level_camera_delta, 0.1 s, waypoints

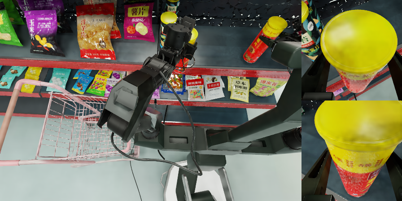R 492 518 534, -37 29 88, 92 1 39, 66. L 131 479 474, 45 37 81, 86 5 -50, 67. Camera 693, -1 91 41, 100 1 0

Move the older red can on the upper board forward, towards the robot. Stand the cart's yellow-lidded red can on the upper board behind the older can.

R500501491499501500460 L556500517500510500460
